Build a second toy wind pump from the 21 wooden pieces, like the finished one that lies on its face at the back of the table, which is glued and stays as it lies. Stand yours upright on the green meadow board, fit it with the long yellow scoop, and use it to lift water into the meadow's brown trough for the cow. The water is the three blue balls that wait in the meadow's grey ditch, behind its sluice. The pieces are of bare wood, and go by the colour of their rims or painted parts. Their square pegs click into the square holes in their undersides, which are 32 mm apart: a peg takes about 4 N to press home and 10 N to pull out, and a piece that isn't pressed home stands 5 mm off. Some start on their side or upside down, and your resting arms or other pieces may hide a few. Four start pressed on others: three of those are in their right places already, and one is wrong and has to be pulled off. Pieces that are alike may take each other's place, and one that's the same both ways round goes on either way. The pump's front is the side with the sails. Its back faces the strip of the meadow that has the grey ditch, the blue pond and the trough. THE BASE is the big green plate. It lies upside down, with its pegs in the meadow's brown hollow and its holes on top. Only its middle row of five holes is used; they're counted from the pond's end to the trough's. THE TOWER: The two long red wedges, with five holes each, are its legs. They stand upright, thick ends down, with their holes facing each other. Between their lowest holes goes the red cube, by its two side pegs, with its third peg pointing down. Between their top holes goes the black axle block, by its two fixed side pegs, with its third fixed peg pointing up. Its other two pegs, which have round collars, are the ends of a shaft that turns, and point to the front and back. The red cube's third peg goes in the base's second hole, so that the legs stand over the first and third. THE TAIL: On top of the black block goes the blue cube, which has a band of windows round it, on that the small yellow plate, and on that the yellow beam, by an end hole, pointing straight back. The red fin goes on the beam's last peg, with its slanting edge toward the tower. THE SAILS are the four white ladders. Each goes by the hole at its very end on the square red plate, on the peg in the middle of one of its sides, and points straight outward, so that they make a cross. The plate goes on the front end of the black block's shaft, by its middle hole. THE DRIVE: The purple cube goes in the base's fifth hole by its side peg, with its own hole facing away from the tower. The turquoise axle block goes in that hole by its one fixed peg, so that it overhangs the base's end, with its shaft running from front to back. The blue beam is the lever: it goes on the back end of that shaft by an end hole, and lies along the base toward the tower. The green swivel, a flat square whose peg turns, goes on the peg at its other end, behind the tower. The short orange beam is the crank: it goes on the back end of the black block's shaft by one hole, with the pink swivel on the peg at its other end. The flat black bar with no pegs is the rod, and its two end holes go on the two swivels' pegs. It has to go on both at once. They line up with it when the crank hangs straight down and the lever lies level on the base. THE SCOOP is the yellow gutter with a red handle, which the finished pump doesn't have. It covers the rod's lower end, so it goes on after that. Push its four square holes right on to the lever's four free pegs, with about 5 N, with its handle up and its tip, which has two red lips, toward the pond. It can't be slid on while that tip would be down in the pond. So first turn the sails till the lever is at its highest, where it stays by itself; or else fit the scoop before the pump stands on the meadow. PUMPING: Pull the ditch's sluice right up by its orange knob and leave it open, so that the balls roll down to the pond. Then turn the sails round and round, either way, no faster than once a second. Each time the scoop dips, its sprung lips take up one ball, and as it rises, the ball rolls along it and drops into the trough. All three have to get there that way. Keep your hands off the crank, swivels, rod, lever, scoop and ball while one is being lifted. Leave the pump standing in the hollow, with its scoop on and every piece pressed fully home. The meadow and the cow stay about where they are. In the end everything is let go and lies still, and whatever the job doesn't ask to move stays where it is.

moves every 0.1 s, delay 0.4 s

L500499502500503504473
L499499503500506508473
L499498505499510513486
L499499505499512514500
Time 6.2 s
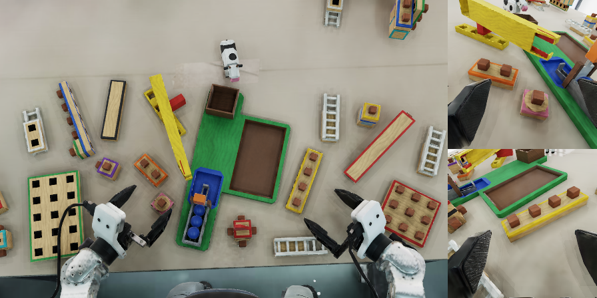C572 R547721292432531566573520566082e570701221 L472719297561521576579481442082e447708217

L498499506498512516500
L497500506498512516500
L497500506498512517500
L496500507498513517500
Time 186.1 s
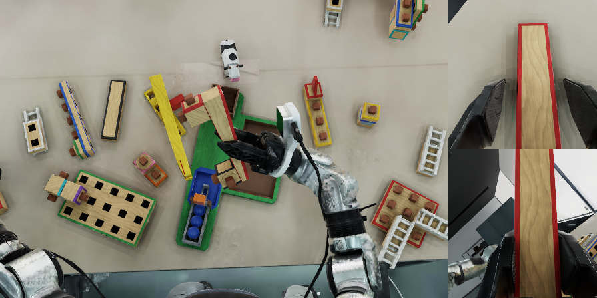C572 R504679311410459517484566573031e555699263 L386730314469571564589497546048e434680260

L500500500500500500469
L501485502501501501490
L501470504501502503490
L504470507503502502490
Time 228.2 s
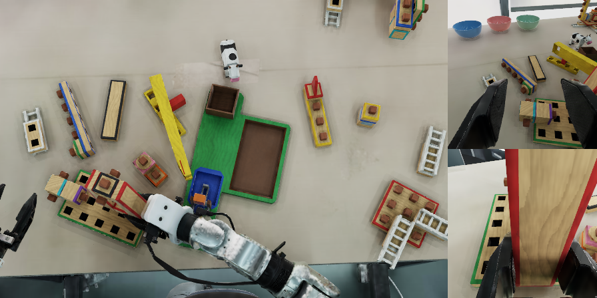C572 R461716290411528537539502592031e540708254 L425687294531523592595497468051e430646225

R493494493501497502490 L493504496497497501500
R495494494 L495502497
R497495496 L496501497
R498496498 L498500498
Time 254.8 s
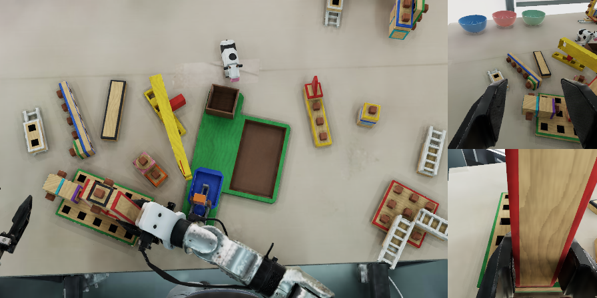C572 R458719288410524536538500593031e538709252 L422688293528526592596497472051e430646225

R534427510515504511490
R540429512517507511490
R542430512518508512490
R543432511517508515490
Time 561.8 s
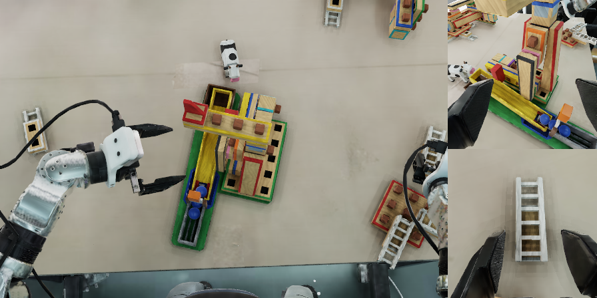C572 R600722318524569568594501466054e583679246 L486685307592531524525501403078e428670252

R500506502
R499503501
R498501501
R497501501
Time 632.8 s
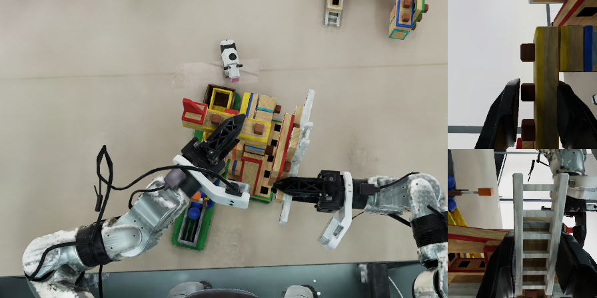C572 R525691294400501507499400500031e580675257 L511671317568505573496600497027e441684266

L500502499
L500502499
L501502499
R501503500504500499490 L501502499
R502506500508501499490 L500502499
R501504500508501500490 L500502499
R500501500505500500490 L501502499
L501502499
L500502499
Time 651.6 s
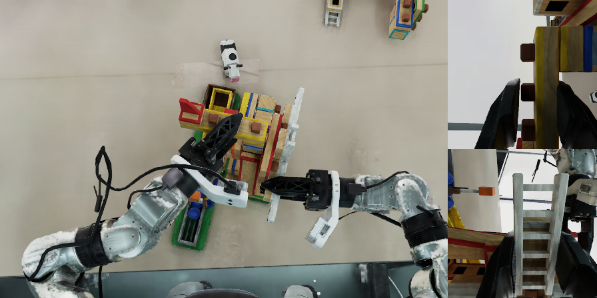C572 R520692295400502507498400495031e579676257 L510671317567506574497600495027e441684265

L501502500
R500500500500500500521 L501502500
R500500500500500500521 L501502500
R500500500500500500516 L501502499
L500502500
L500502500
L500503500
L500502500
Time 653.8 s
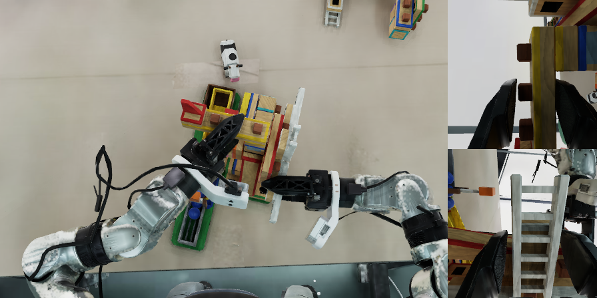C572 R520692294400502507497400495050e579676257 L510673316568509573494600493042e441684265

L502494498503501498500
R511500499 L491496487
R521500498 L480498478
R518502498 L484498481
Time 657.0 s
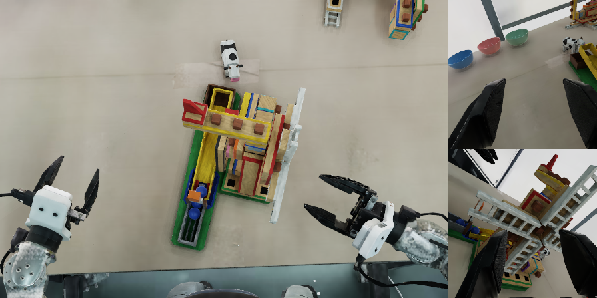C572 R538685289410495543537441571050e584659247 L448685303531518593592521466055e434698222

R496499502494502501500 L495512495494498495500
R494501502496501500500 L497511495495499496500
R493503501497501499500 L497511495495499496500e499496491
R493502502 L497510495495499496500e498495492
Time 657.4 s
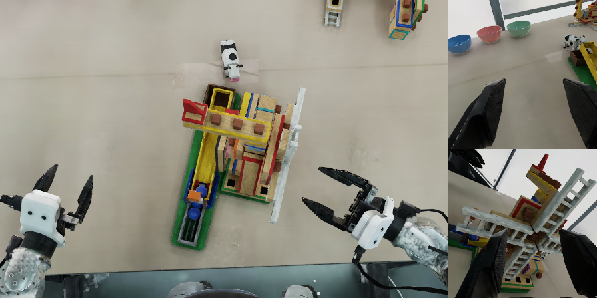C572 R537681291411496546540447574050e584656245 L445688302529521593594511469055e435699221

R493501501 L497508496496499496500
R493502500 L498507497496499496500
R495503499 L499507497496500498500
R498503499 L500507497497500499500
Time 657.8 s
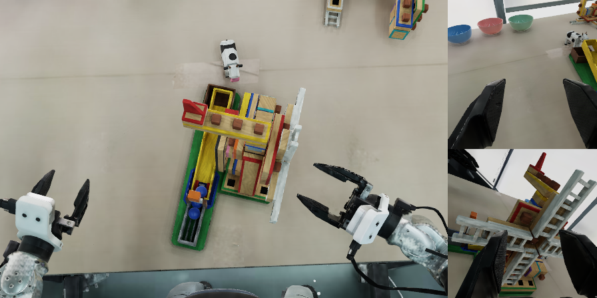C572 R535679292412497547542450576050e584655244 L443690300527524593596505471055e436699219

R499503498 L501506498
R499503498 L501506498
R499503498 L501506498
R499503498 L502504499
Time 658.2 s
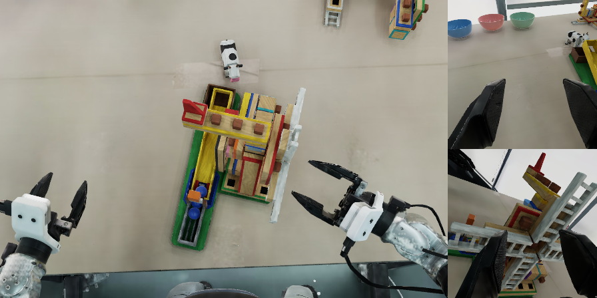C572 R533679293412497548543451576050e584655244 L442691300527525593596501473055e435698218

R499503498 L501502500
R500503498
R500502499
hold
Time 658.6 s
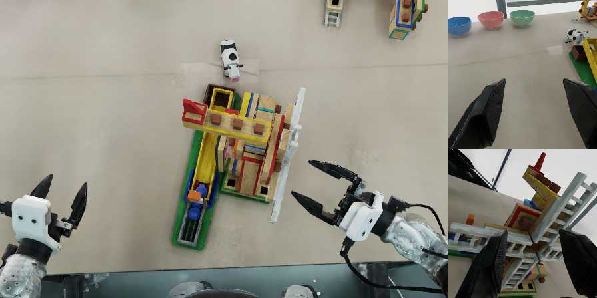C572 R532679293412497548543451576050e584655244 L442692299526525593596500473055e435698218

hold
hold
R499501500498500500460
R497501500498500500460
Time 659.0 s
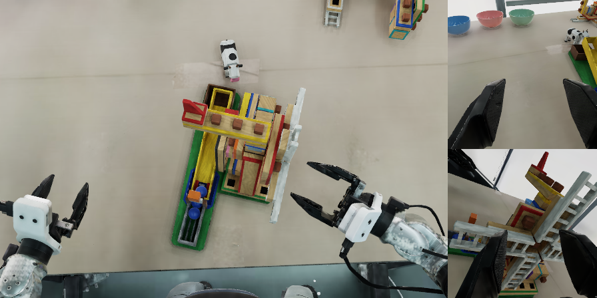C572 R532679292412498547542451576050e584655244 L442693299527526593596500472055e435698218

R493501502498500500470
R490499504499500500489
R488498505
R492498503
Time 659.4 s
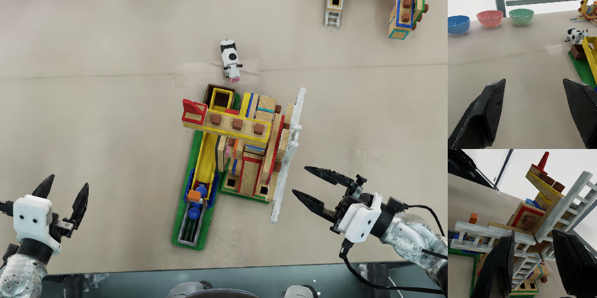C572 R532680292412499547542451577027e584655244 L442693299527526593596500472055e435698218

R493498502
R492498502
R491498502
R491498502
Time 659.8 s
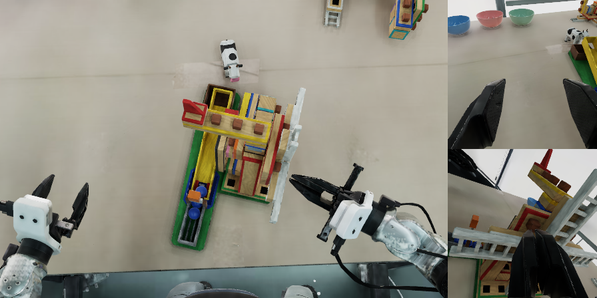C572 R529680293412500547542453578003e584655245 L442693299527526593596500472055e435698218

R493498502
R494497502
R496497501
R497497500
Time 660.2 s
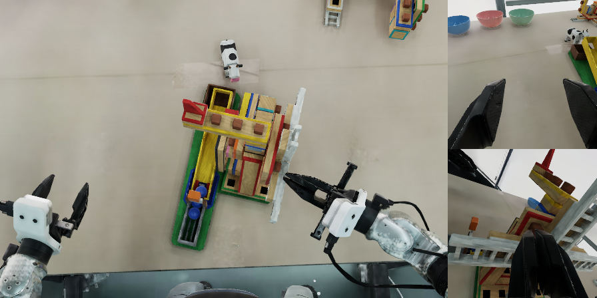C572 R527680294412500547542453578003e583655246 L442693299527526593596500472055e435698218

R498497500
R498497500
R498497500
R498497500
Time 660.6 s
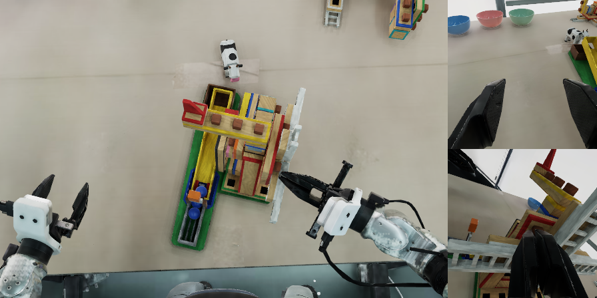C572 R525680294412500548542453578003e583655247 L442693299527526593596500472055e435698218

R499498500
hold
R498507495
R497514489
R497527486
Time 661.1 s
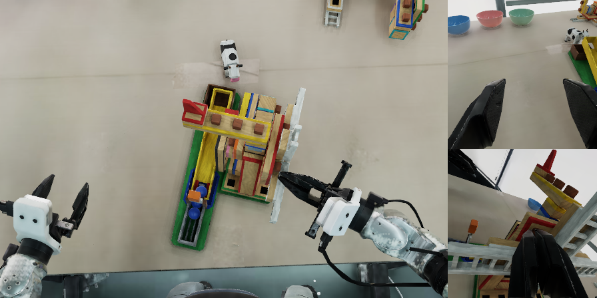C572 R525680294412500547542453578003e583655247 L442693299527526593596500472055e435698218

R497536487
R498532491
R503531502
R506534510
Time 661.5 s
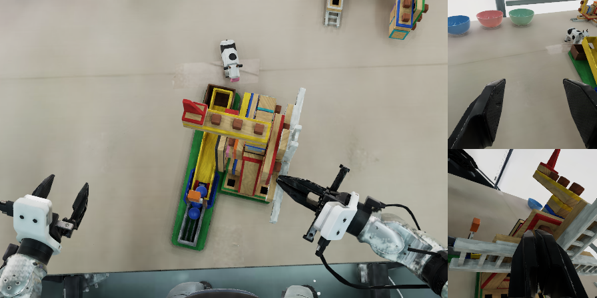C572 R524682292412499548542452577003e583657248 L442693299527526593596500472055e435698218

R506532512
R509526520
R511523527
R512519527
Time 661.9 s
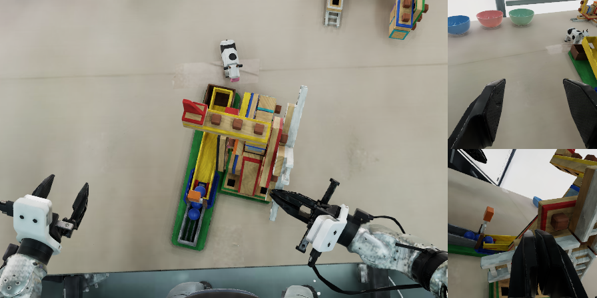C572 R523694291411498546542453578003e582663252 L442693299527526593596500472055e435698218

R515512531500503499500
R516508536
R515505534500503499500
R516494535501504500500
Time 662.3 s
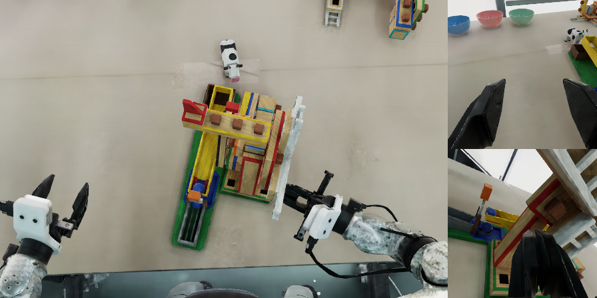C572 R524703297411498545540453578003e579673259 L442693299527526593596500472055e435698218

R516486537501503500500
R514485533501503500500
R514474533502504500500
R513465531501503500500
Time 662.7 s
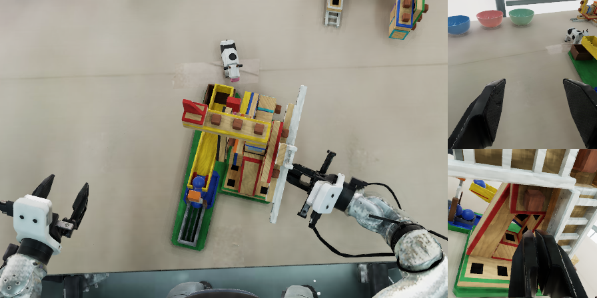C572 R526706307410499545540453579003e574679263 L442693299527526593596500472055e435698218

R510455525
R509450517
R502452500
R496455489
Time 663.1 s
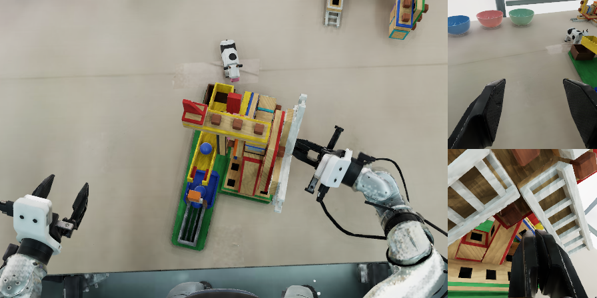C572 R529701317411500545540453579003e571679266 L442693299527526593596500472055e435698218

R491463475e520468472
R488472466e518473467
R484479461
R483486460
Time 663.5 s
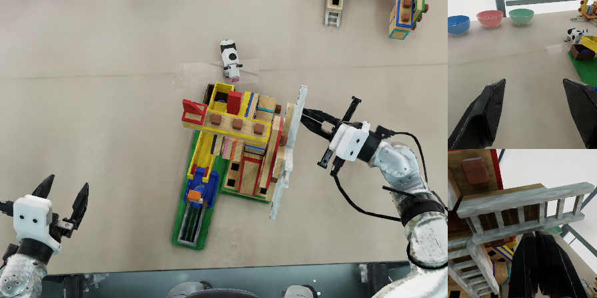C572 R532683322412498548543452577003e575668265 L442693299527526593596500472055e435698218

R486495468
R488503469
R489511467
R491512470
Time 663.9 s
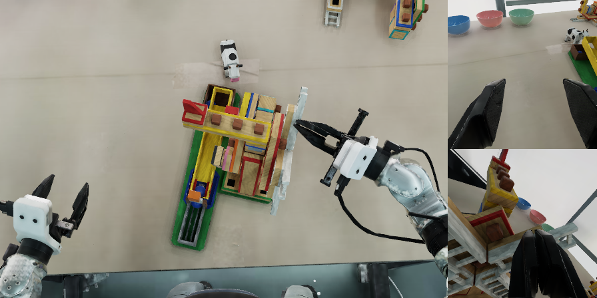C572 R530672311413499549543453577003e581658254 L442693299527526593596500472055e435698218

R491518473
R493526475
R495525478
R495529484
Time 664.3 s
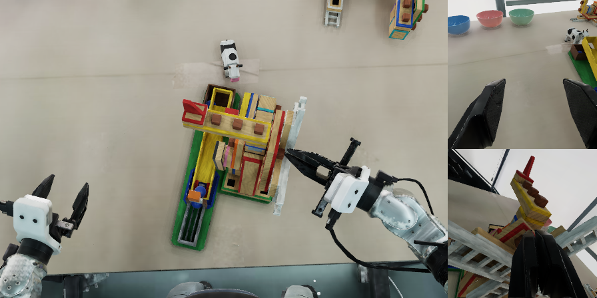C572 R526673299412499548543453577003e583655247 L442693299527526593596500472055e435698218

R497534489
R499534492
R503533501
R505536508
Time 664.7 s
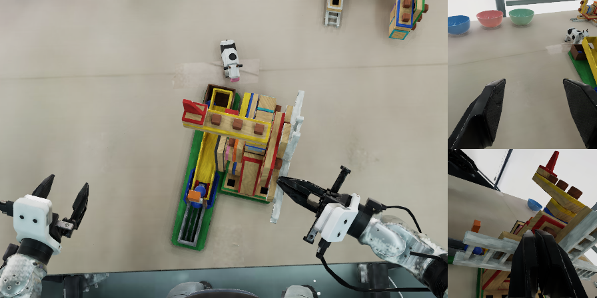C572 R524680292412499548543452577003e584656246 L442693299527526593596500472055e435698218

R506533509
R509528517
R510525525
R510522525
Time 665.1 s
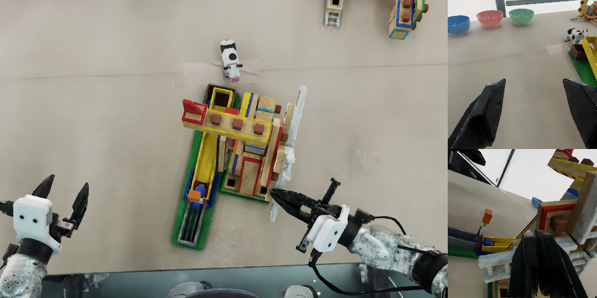C572 R523692290412497547542453577003e583663251 L442693299527526593596500472055e435698218

R514515530e490521509
R515510535e488521510
R515504535501503499500
R516495536502503499500
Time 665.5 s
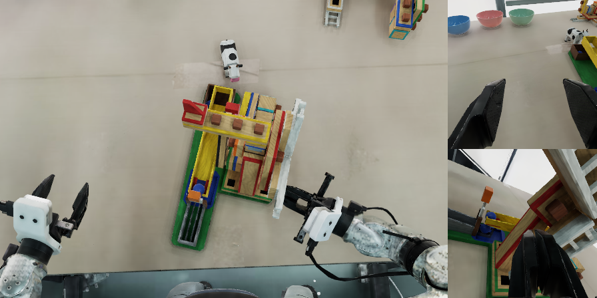C572 R524702296411498545541453578003e580672257 L442693299527526593596500472055e435698218

R516488538501503500500
R514486534501503501500
R514476533501504501500
R514468533501503500500
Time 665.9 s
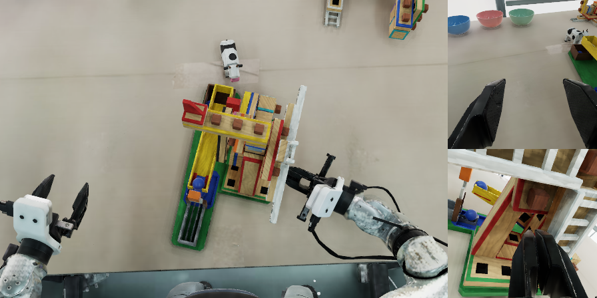C572 R526707306410500545540453579003e575679261 L442693299527526593596500472055e435698218

R511457528
R510452520
R503451504
R498453493
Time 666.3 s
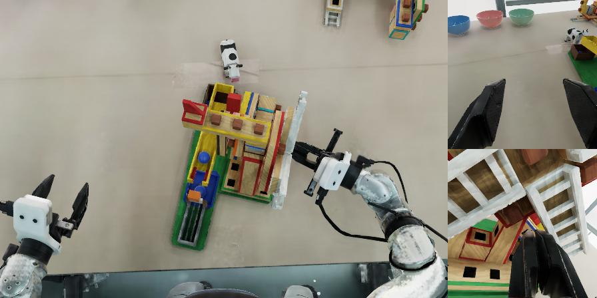C572 R529702316411500545540453579003e572680265 L442693299527526593596500472055e435698218

R493460479
R489469469
R486480462
R485488460
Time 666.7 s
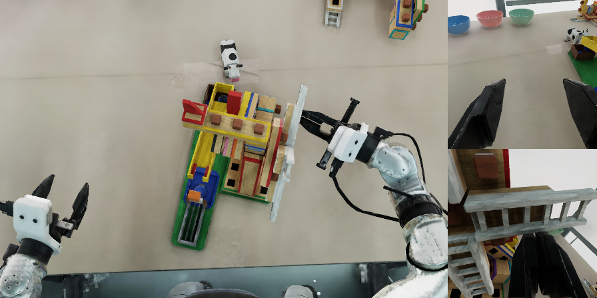C572 R532684322412498548542452577003e575670264 L442693299527526593596500472055e435698218

R487496468
R488502469
R489509467
R491510470
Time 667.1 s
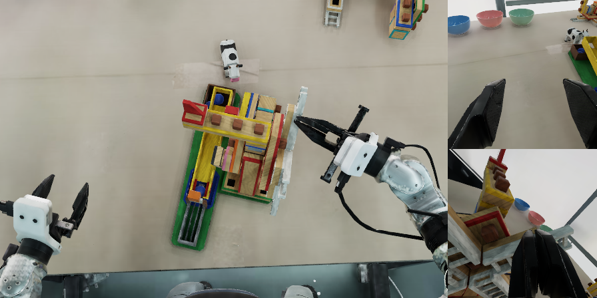C572 R530672312413498548543452576003e581658255 L442693299527526593596500472055e435698218

R491517472
R492524473
R494523476
R495527482
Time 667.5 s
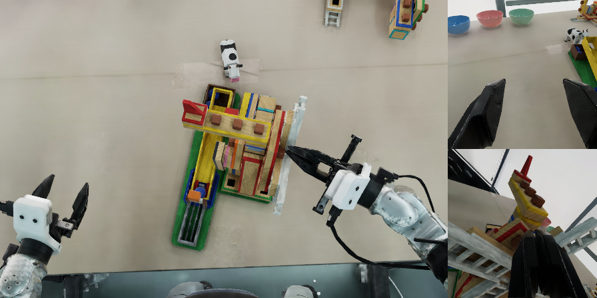C572 R527673301412499548543452577003e583655248 L442693299527526593596500472055e435698218

R497534487
R498533490
R502533499e500523508
R504536506e498529510
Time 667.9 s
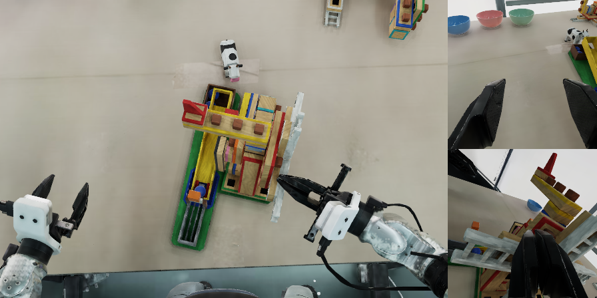C572 R524680292412498548543452577003e584656246 L442693299527526593596500472055e435698218

R504529509
R506523517503500498500
R510526523
R510524523
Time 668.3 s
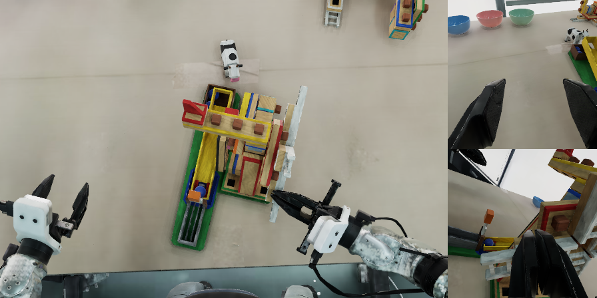C572 R523692290412499547542454578003e583663250 L442693299527526593596500472055e435698218

R514517529
R515512534
R514510533499503500500
R515501534500503499500
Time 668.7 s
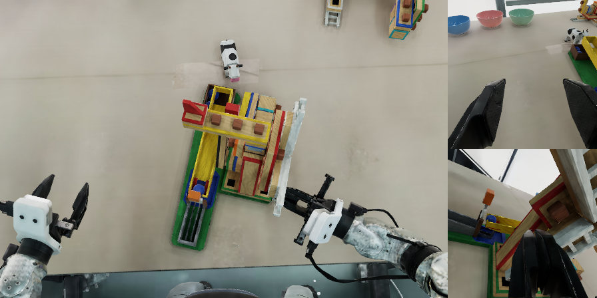C572 R523701294411498545540452578003e581672254 L442693299527526593596500472055e435698218

R516493537
R515491534501503500500
R514479532501504501500
R514467532501503500500
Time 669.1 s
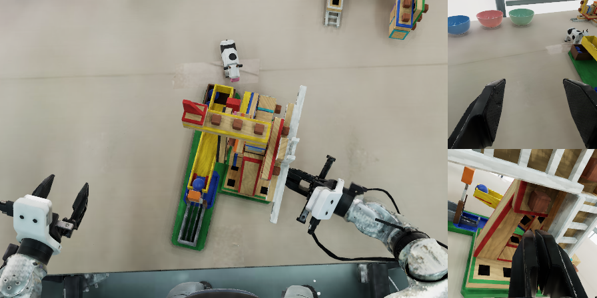C572 R526706304411499545540453579003e576679260 L442693299527526593596500472055e435698218

R511464525
R508467516
R505481507
R501490503
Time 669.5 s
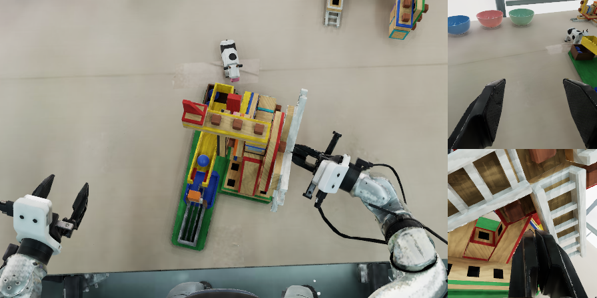C572 R528704314411499545540453579003e572682264 L442693299527526593596500472055e435698218

R501496501
R502496502
R503496502
R502496502
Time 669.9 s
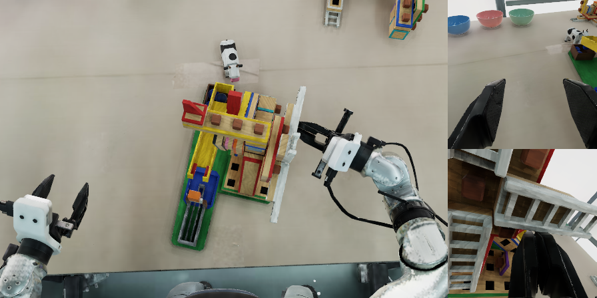C572 R531694320411500546541453578003e573676265 L442693299527526593596500472055e435698218

R502496502
R501497501
hold
hold
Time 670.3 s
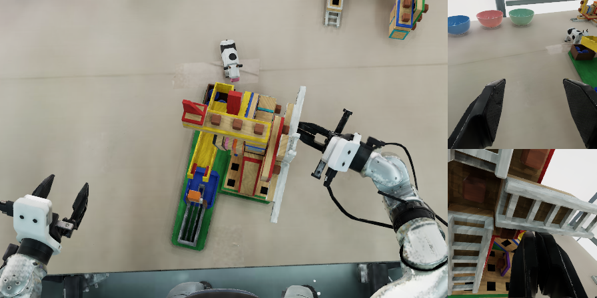C572 R531693320411500546541453578003e573675265 L442693299527526593596500472055e435698218

hold
hold
R507500498
R512501497
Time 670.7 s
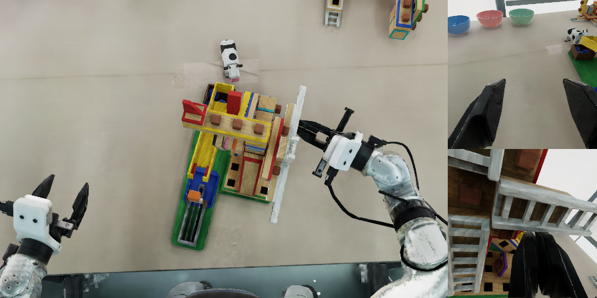C572 R531692321412499547542453578003e573675265 L442693299527526593596500472055e435698218

R515501497
R511500498
R509500498
R509501498
R510502498
R510501498
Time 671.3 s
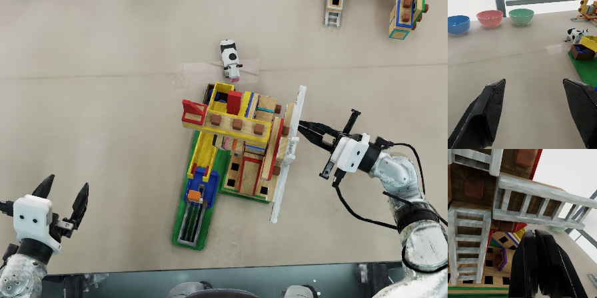C572 R534692320411499546541453578003e574676264 L442693299527526593596500472055e435698218

R509501498
R509501498
R506502499
R504502499
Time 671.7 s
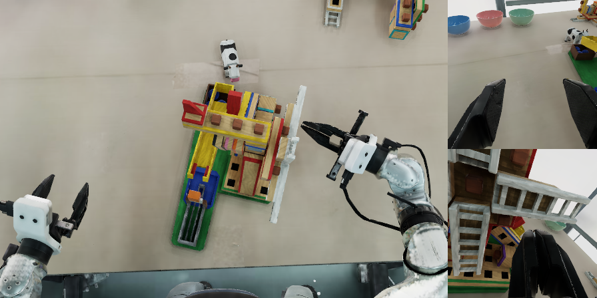C572 R537692319411499546541452578003e574676264 L442693299527526593596500472055e435698218

R502502499
R502503499
R502503499
R501503499
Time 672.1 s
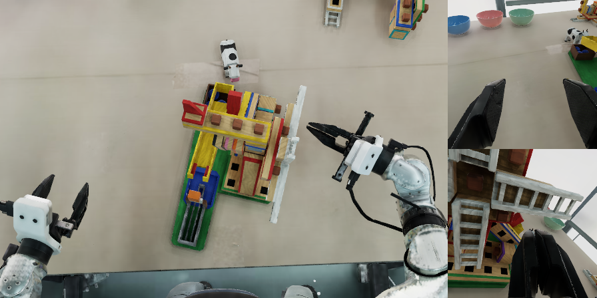C572 R539692319411498546541452578003e575676263 L442693299527526593596500472055e435698218

hold
hold
hold
hold
R505503487500500500540
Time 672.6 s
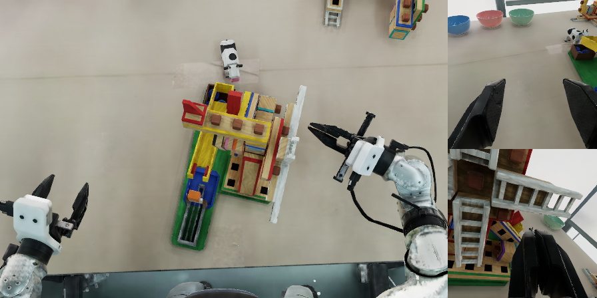C572 R540692318411499547541453578003e575676263 L442693299527526593596500472055e435698218

R510505473500500500540
R511506462500499500540
R509506460499498500524
R508506462499498501511
R508506464
R507506467
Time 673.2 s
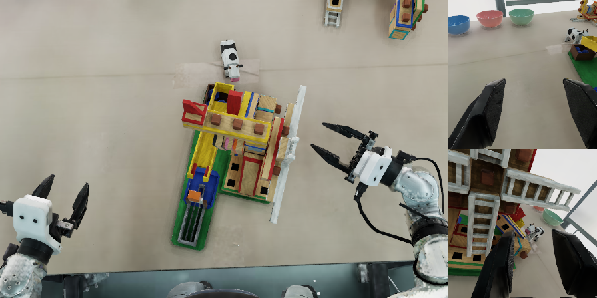C572 R543693313413499549543453577042e578675259 L442693299527526593596500472055e435698218

R507504472
R505504477
R505504481e504502486
R504504484e504503486
